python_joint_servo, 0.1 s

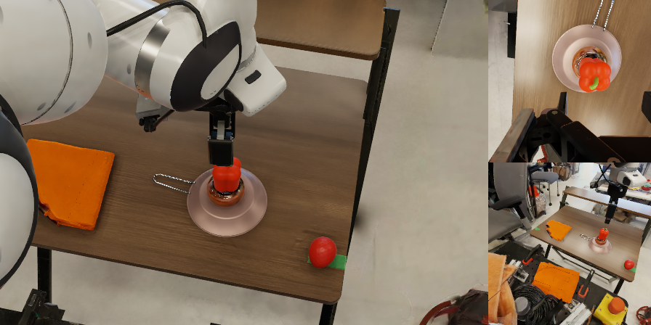R joints 22 28 -29 -113 18 137 60, 608 -66 178, 0 1 -100, 98 20 0, 76. Camera 98 -214 987, 51 12 -85, 22 -97 0
arm.servo_j([0.378, 0.494, -0.511, -1.977, 0.317, 2.398, 1.053])
arm.gripper.move(0.076)

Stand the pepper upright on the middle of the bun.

arm.servo_j([0.382, 0.489, -0.515, -1.981, 0.310, 2.395, 1.061])
